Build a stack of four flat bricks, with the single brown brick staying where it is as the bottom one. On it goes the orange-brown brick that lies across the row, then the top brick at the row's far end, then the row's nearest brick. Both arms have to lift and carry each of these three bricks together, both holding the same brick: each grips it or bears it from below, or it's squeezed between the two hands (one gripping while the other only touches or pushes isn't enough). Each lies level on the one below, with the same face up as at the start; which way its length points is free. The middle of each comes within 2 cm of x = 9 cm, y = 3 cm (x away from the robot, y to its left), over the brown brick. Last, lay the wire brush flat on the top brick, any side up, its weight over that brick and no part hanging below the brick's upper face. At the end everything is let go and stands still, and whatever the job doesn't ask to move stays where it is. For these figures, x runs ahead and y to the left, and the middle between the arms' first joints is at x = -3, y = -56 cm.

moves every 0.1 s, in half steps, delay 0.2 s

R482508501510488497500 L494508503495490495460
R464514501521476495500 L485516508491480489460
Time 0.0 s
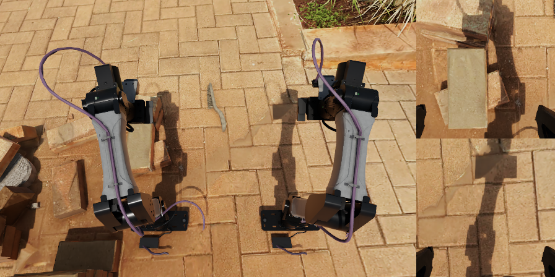C562 R581671361500588547600501498090 L442670361501589546600499500080

R449518503531466494500 L478522511486472484460
R438506511541460494500 L476522511484468482460
R436500521546458492500 L481516509487466480460
R436500525546456492500 L483512508489466480478
R438500528546456492500 L483512508489464480500
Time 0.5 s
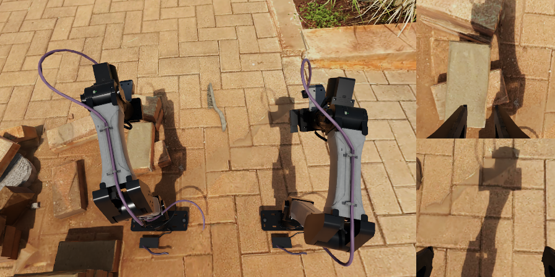C562 R572677358495582557599497514090 L438675363501593538599493514003

R438498528548456493500 L483514508487464478500
R436496525548456493500 L483516508487464478500
R434494525549456493500 L483516508485464478500
R432490523549454495500 L485516508485464478500
R432490523549454495500 L485516508485464478500
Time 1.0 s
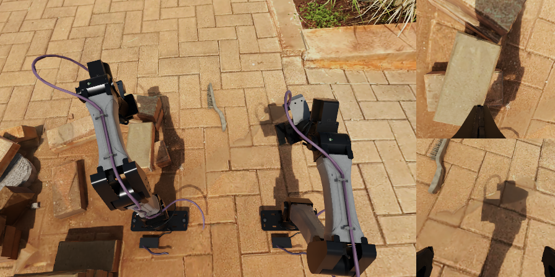C562 R560683359480567571591485539090 L432680366504596529591485538000

R432488521549454493500 L485516506485464478500
R431488519549454493500 L485516504485464478500
R429488516549454493500 L485516506485464478500
R429486514551454495500 L485518506485464478500
R429484514551454495500 L487518506483464477500
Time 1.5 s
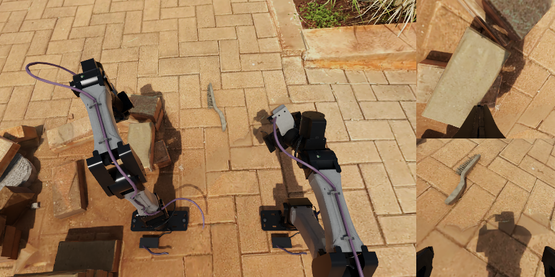C562 R550687360465554577579473555090 L428684368509597523581480555000

R430482512553454495500 L487518504483464477500
R428480510553454495500 L487516504483464477500
R428482508553454495500 L488518502483462475500
R428484506553454495500 L488518502483462475500
R429482504553454495500 L488518502483462475500
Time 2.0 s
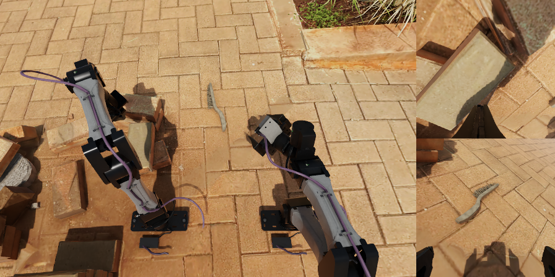C562 R536692361445536575560455566090 L423690372516597516563477574000

R429480502555454496500 L489518505485464478500
R429478500555454496500 L489518505485464478500
R430478498557454496500 L490518503487464478500
R430478496557454496500 L489518505487464478500
R430476492559454498500 L489518505487464478500
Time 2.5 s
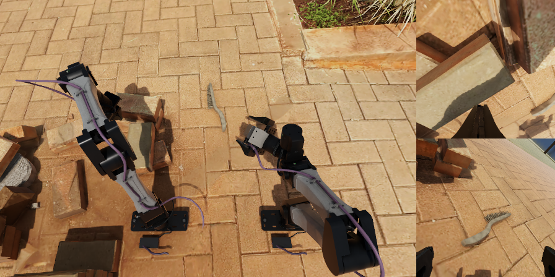C562 R525697362429526565542441569090 L419694374522596514545477586000

R433476491559454498500 L489518507487464478500
R433478489559454498500 L489518507487464478500
R433480487559454498500 L487518504487464478500
R433480489559452498500 L489518505487464478500
R433476491559452500500 L489518505487462478500
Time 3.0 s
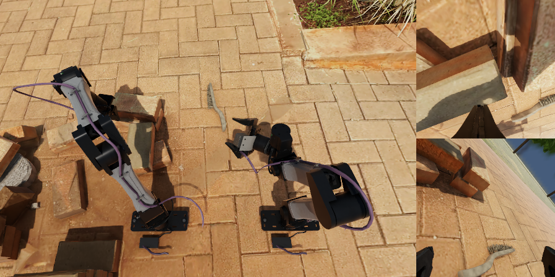C562 R513702362415516549522425562090 L415699377528595514525478594000

R432474493559454500500 L489520505487462476500
R435480489557454500500 L489522507487464476500
R435490487553454497500 L491530509486464474500
R437500487551454497500 L493536509484464473500
R435512485549454497500 L499546508480468471500
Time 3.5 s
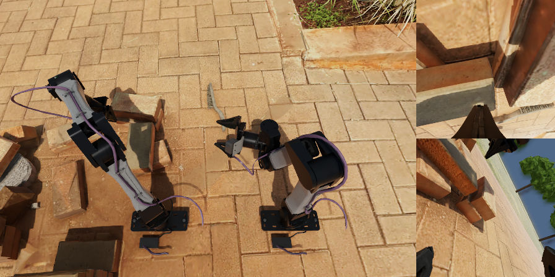C562 R501703362404508528505410544090 L410704379535592516503482598000

R436522483547454495500 L503552506478472473500
R434538483543456494500 L512552502477480475500
R434550483541458494500 L519550497477486477500
R454546483527468496500 L519530495484490482500
R464552483519474495500 L521526495488492486500
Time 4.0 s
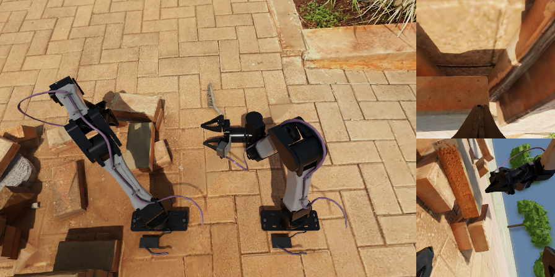C562 R488707361400507504494402517090 L409715381544589511488494599000

R470548484515480496500 L521524493490494488500
R467550487512482498500 L521530491490494488500
R476540486508486497500 L520524489490496488500
R481534489506488499500 L518516490490496488500
R483524492508488499500 L517510492491496489500
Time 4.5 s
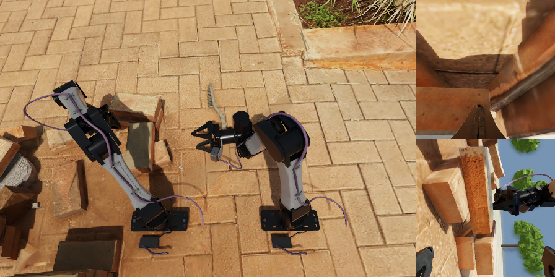C562 R482717359401510494490401506090 L410720380546588510485497599000

R481526491506488499500 L518508490491496489500
R483526490504488499500 L518508490491498491500
R486526488502490498500 L518508488489498490500
R487528490500490498500 L518506488489498490500
R487526490500490498500 L516504490491498491500
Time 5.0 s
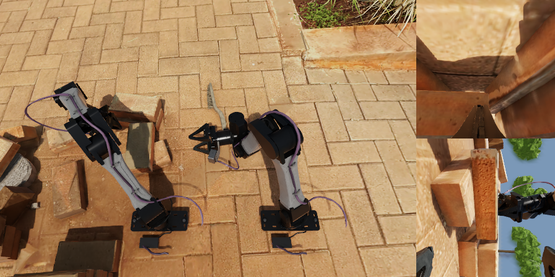C562 R480720359401510491490401500090 L410721381547588509484498599000

R485526490500490498500 L511498491495500495500
R490520488500492498500 L505496495
R491516489498492498500 L503496496
R495512489496494499500
R495512491496494499500
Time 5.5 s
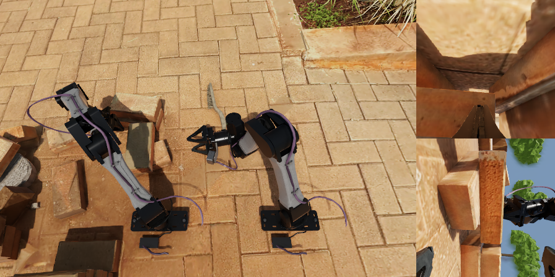C562 R478722359401511489489401498090 L412721379550586507484502599000

R497512492496494499500
R495508491496494499500
R497506492
R497504494
R499504496
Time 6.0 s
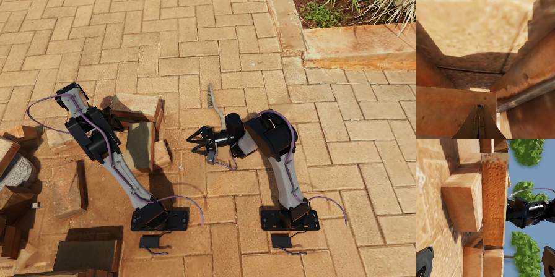C562 R478723358401511487489401499090 L412721379550586507484502599000

hold
hold
hold
L504512488500500500500
L509530477498500500500
L515524482498500498500
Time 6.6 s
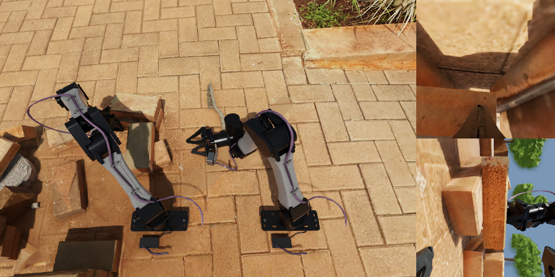C562 R478724358402511486489401499090 L413723378552585505484504599000

L512502498
L512486514510500501500
L520484515510500499500
L530482514509498493500
L538478515508498487500
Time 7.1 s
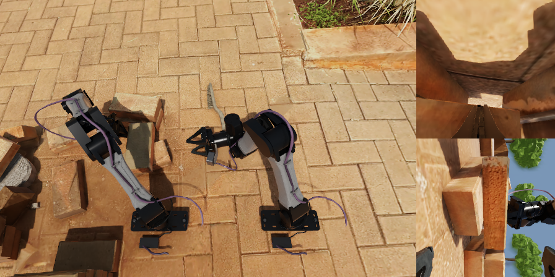C562 R478724358402511486489401500090 L417726375553585502485507599000

L550472515507498481500
L562466517506498475500
L572462518504498472500
L580458517504498470500
L588456518502496470500
L598452520500498468500
L606452521499498467500
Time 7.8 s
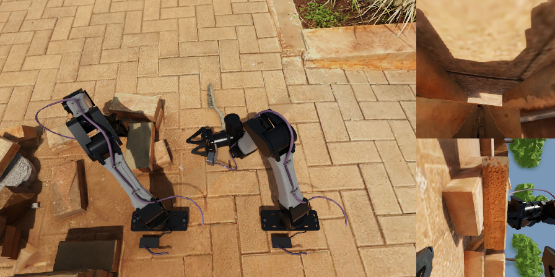C562 R478724358402511486489401500090 L417726375553585503485506599000

L613450518495498465500
L617450514493498465500
L618450510489498464500
L620448507489498464500
L621448503487498462500
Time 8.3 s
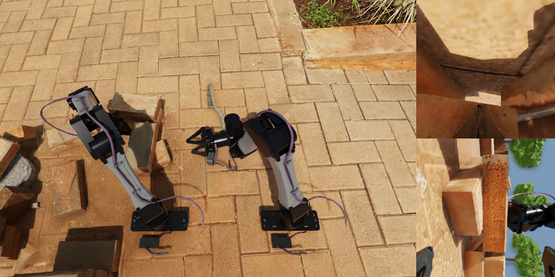C562 R478724358402511486489401500090 L421726377551586501486507599000

L620446497485498462500
L620446491483496461500
L621444487481496463500
L622444483479496463500
L620444477477498462500
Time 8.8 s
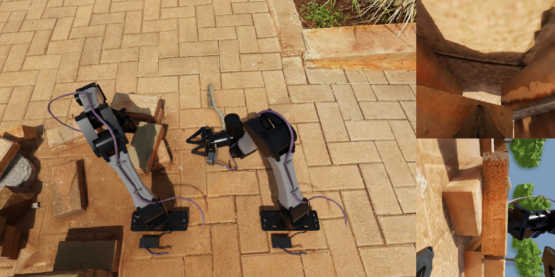C562 R478724358402511486489401500090 L427725379550586498487510599000

L619444472477496462500
L618444466475496462500
L619446460473496464500
L617444456471498464500
L612442451471498466500
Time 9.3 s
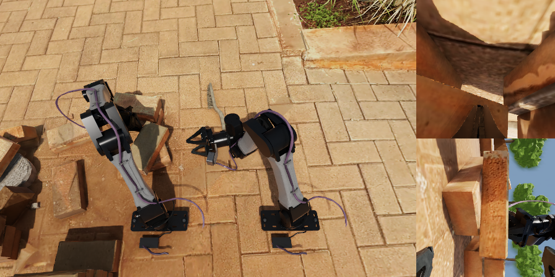C562 R478724358402511486489401500090 L432724380550586495487513598000

L611444445467498465500
L612446439464498467500
L608444434462498468500
L607444428458498468500
L611442429458498468500
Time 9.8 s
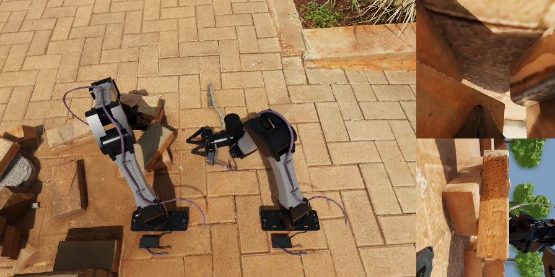C562 R478724358402511486489401500090 L437723380549587493488515598000

L608444422456498470500
L608446418456500470500
L599442413454498471500
L608442410454498469500
L604444406452498471500
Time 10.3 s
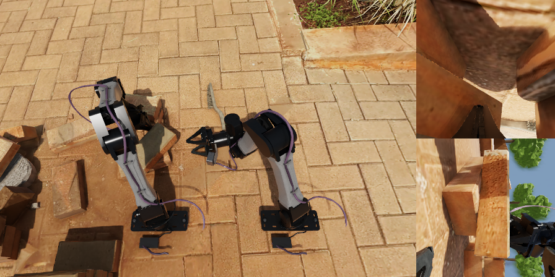C562 R478724358402511486489401500090 L441723379549587491489517598000

L601446401449500473500
L591448400449498475500
L588452393449498477500
L586452389446500478500
L583452386446500478500
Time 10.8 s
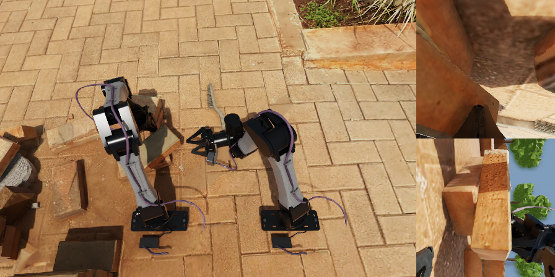C562 R478724358402511486489401500090 L447722377548587488489520597000

L575452383446500480500
L570454379446498482500
L568454376448500483500
L553460394454500485500
L541464411458500486500
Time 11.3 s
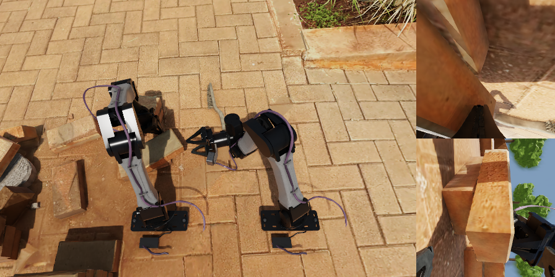C562 R478724358402511486489401500090 L454722372549586486490522597000

L531466424461498488500
L528468429465498489500
L525468435467498489500
L523470441471500490500
L520472446473500490500
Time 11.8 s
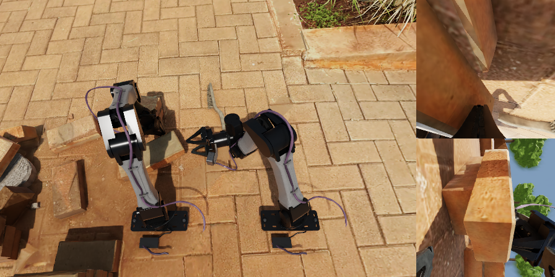C562 R478724358402511486489401500090 L455721372548586485490522597000

L519474452475500492500
L519474450475500492500
L519474450475500492500
L519474450475500492500
L519474450475500492500
L500500500500500500500
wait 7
L494500511506500503500
L493504523510500503500
L490508531512500504500
L489508537515500506500
L486512542517500506500
L486514544519498507500
L483516546519498507500
L483518546517498506500
L486520542515498506500
L487518537513498506500
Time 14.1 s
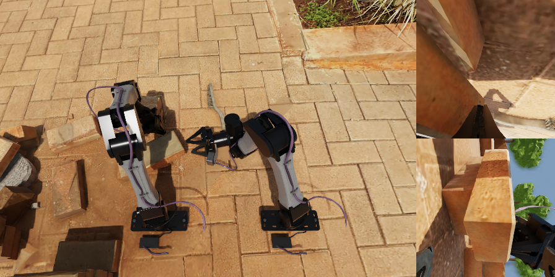C562 R478724358402511486489401500090 L454722375547588490490517598000

L489520533511498506500
L490520527507498505500
L493522523507498505500
L500500500500500500500
L500500500
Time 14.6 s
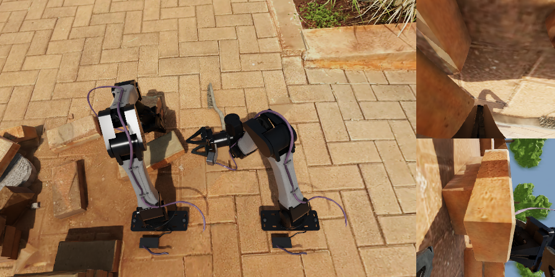C562 R478724358402511486489401500090 L454723377546588493490513599000

hold
L497502506
L495502509
L494502511
L494502511
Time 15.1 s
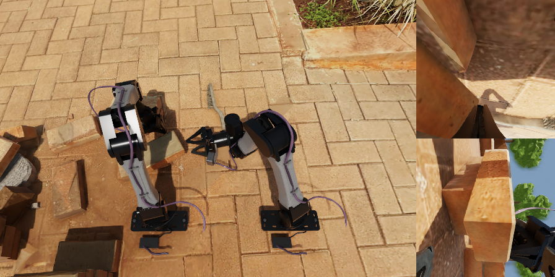C562 R478724358402511486489401500090 L455723376547588491490515598000

L494502511
L495502509
L497502510
L497502508
L499500506
L500500502
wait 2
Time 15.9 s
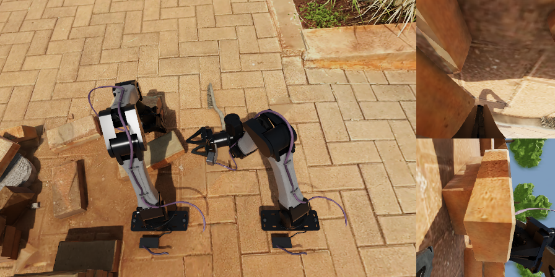C562 R478724358402511486489401500090 L455723377546588493490513599000

R487506494500490500500 L497474506500500500540
R473512490500480500500 L492446511500500500540
R462514485500478500500 L491422509504498503540
R465520477496482497500 L491418493501496504540
R481522475494488497500 L495444477497496504536
R483516479494492497500 L491446462505490509517
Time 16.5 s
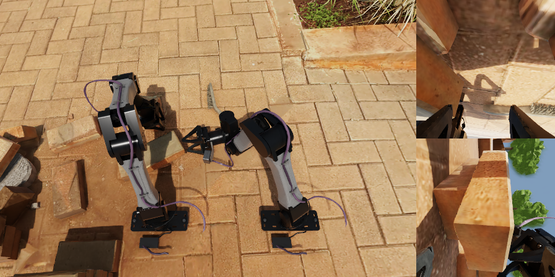C562 R472723358403510479490401496090 L454715381546589497490508599065

R484512488496496497500 L488450458512488514500
R481508489 L486454454516486516500
R487508492 L486470472512488514500
R488510496 L486482482512488514500
R490510499 L486492486508488513500
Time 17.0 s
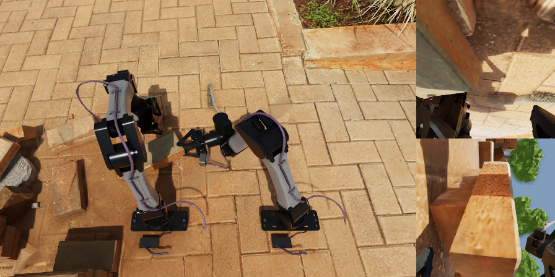C562 R468724355404511476490401496090 L453704374541591505485501599081

R488508500 L486492482508490513500
R488508498 L486486484510490512500
R490510499 L488486484512492512500
R492510499 L488488484510492512500
R492510499 L488488486510492512500
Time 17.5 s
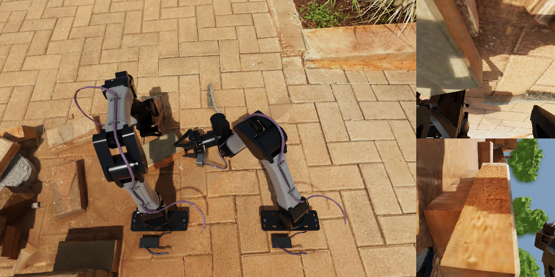C562 R466723354404511476490401496090 L452703372536592512480495598081

R492510499 L487490490509492509500
R494510499 L489496494505494507500
R498510500 L490498497503496506500
R500512502 L492502499501496506500
R500512502 L492502497501498504500
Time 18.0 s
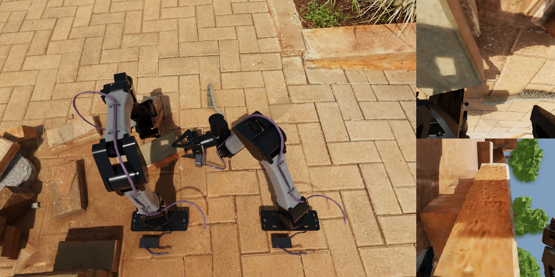C562 R465723354404511476490401496090 L452701370533593516478491597081

R500510502 L492502497
R500504500 L494500497
L496498497
hold
hold
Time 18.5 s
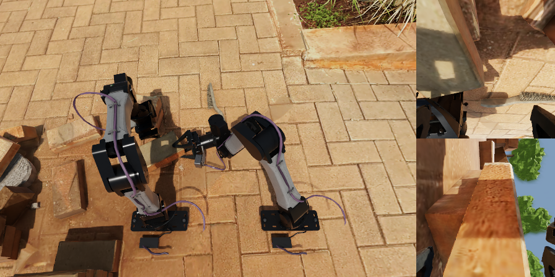C562 R465725354404511476489401498090 L451701370531593517477490597081

hold
hold
R500496500496498512460 L496494487507494507500
R500492500495498523460 L493486475516490512500
R500482502484500516460 L489480466524486517500
